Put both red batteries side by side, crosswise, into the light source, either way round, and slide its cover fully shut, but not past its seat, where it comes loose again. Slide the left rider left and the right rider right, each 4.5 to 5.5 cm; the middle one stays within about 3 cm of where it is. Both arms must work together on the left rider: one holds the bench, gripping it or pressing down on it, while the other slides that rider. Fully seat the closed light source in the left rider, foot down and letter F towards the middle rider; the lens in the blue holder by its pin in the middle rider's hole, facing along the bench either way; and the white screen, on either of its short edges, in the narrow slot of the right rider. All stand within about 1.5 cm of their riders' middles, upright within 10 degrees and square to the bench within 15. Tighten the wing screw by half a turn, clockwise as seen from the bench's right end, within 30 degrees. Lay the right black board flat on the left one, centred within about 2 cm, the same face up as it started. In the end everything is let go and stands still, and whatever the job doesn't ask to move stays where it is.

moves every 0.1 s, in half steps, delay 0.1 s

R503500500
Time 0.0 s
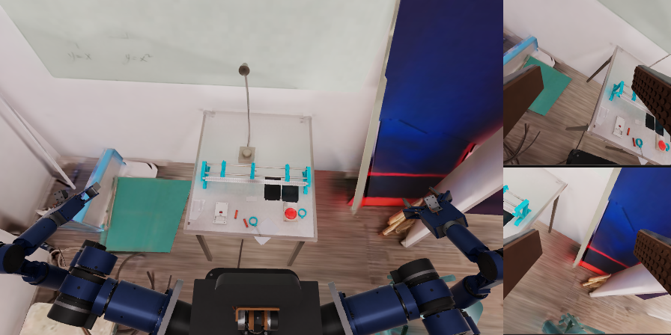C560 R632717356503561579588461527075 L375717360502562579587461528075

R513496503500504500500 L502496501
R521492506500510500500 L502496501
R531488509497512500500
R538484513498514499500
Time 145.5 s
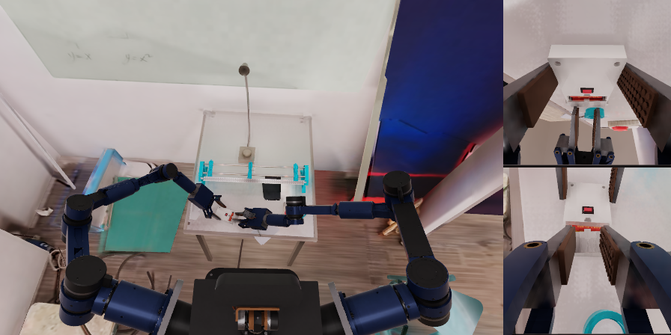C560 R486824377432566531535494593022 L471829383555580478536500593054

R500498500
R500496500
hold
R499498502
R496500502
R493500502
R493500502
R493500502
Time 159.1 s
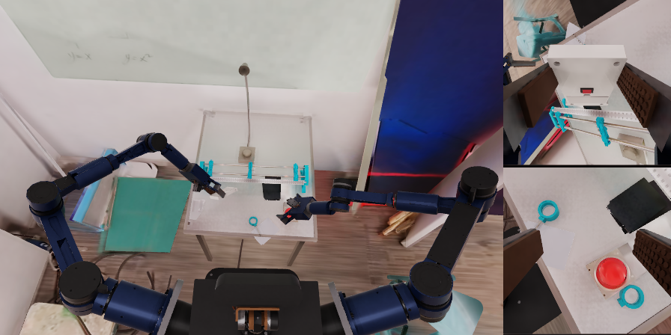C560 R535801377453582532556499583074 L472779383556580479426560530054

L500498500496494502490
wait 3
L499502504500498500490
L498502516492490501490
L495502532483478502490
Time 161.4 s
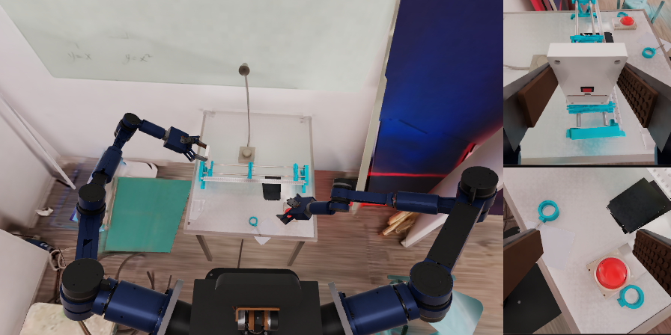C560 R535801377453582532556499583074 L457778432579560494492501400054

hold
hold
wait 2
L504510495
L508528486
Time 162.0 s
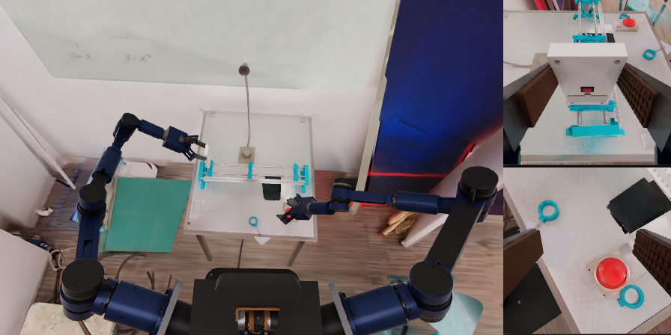C560 R535801377453582532556499583074 L457778433580560494493500400054

L508530483502500501490
L502514491
hold
hold
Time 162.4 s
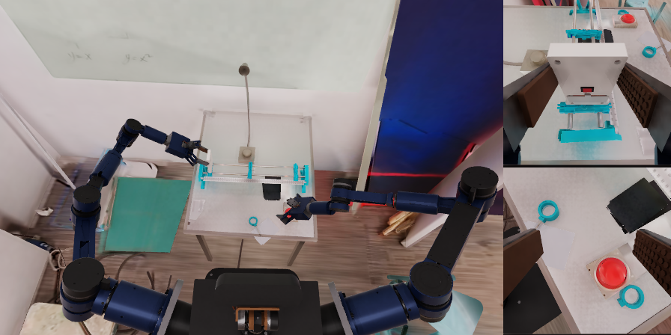C560 R535801377453582532556499583074 L458783430579560494493499400054

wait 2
L500502500
L500502503
hold
L499502502
L498504503
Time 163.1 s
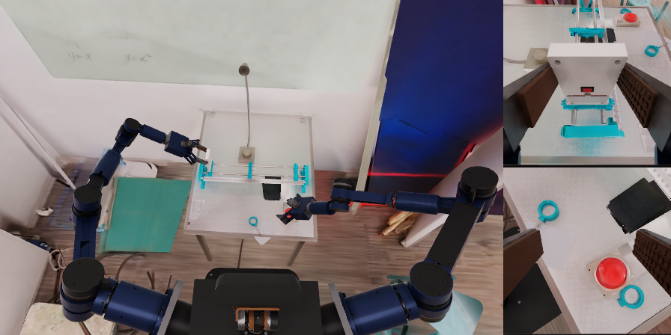C560 R535801377453582532556499583074 L457783431579561495494499400054

hold
L502502501
L500502503
hold
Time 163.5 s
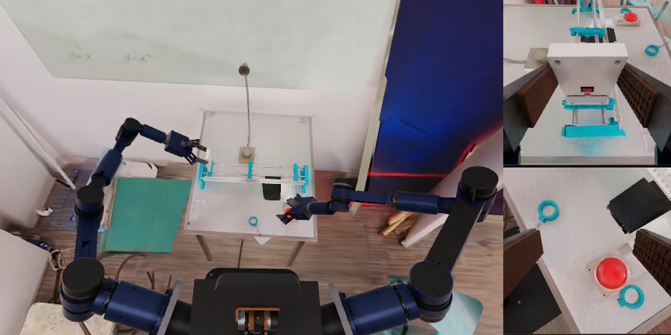C560 R535801377453582532556499583074 L457783431579561495494500400054

L500504500
L500504500
hold
L500504500
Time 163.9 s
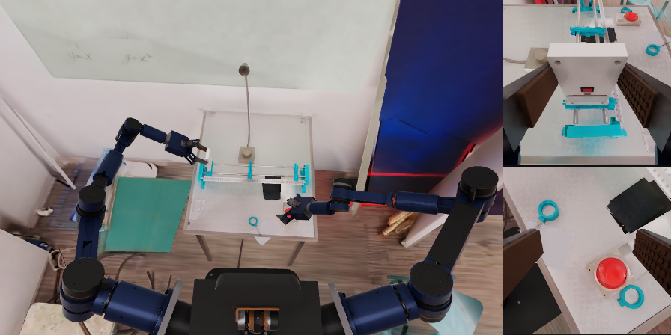C560 R535801377453582532556499583074 L457784432579561495494500400054

L500506500
L500504500
L500504500
L500504500
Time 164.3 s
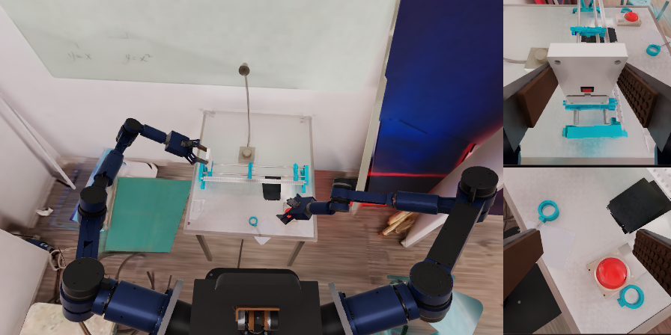C560 R535801377453582532556499583074 L457784432580560495494500400054

L500504500
L501504498
L500504500
hold
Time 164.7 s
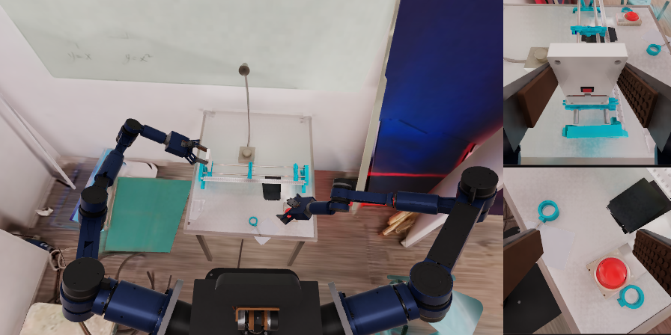C560 R535801377453582532556499583074 L457785432580560495494500400054

L501504498
L501506498
L500504500
L500504500
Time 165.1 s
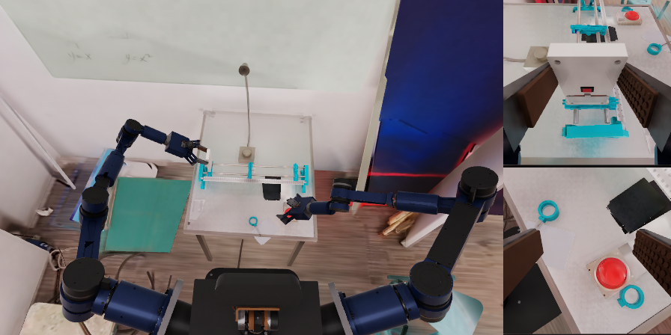C560 R535801377453582532556499583074 L457785432580560495494500400054

L500506500
hold
L501504498
L501504498
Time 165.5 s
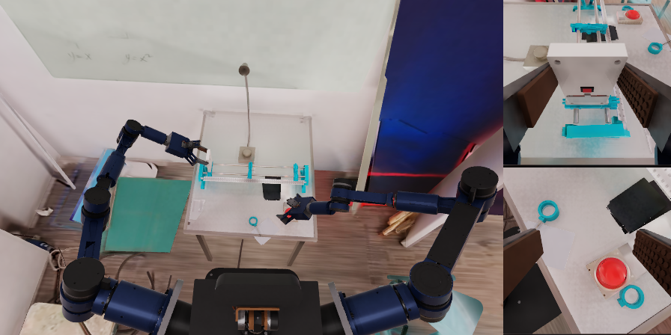C560 R535801377453582532556499583074 L457786432580560495494500400054

hold
L500504500
L500506500
hold
L500500500
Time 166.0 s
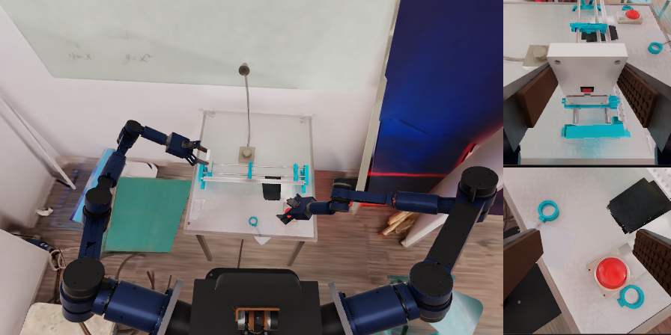C560 R535801377453582532556499583074 L457787432580560495494500400054

hold
hold
hold
L500502500500500500517
L500502500500500500517
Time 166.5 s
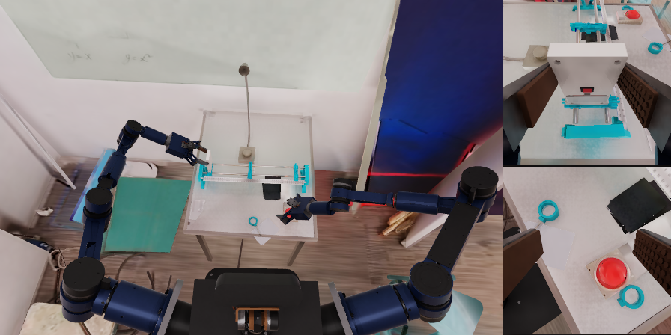C560 R535801377453582532556499583074 L457787432580560495494500400055

L501502498500500500513
hold
hold
hold
